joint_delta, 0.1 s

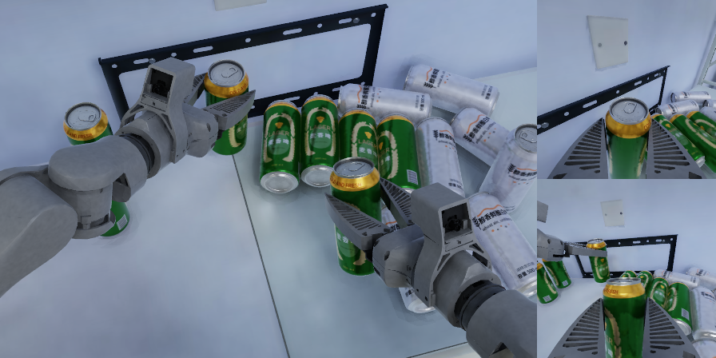R joints 2 -73 -141 -144 64 16 -46, 475 -40 163, 78 47 -41, 48 -87 -8, 69. L joints 84 45 10 -125 -54 42 15, 639 161 176, 86 -31 -41, -34 -94 -1, 71. Camera 24 36 826, 57 6 -82, 10 -100 0

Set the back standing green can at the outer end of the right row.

R500500500500500500500460 L524509473473482509507459
